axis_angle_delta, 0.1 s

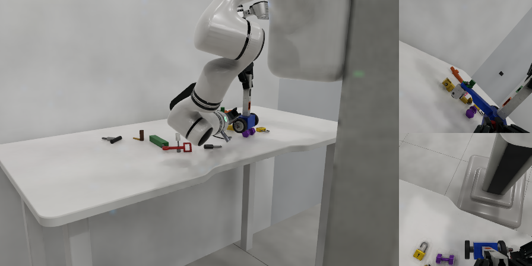R 241 -37 188, -23 -8 -97, -30 95 0, 18. L 237 33 93, 48 -86 -16, -60 -46 65, 10. Camera -465 763 318, 73 -63 -26, -65 -76 0

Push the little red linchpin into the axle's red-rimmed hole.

right position: 0.0 0.0 0.0; gripper: 0.0
left position: -0.2 -0.1 -0.3; rotation: 0.20 0.80 0.57 0.1; gripper: 0.0
